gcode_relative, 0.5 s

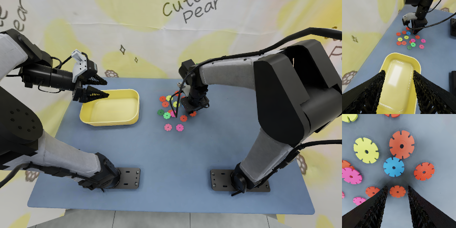R 287 -76 13, 1 1 -100, 48 -88 -1, 43. L 285 259 174, 24 -70 -67, -94 -34 1, 59. Camera -9 7 561, 45 2 -89, 2 -100 -1

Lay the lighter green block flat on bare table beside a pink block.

T1 G91 G1 X-11.6 Y91.7 Z26.7 A1.5 B-5.0 C37.5 S56.2
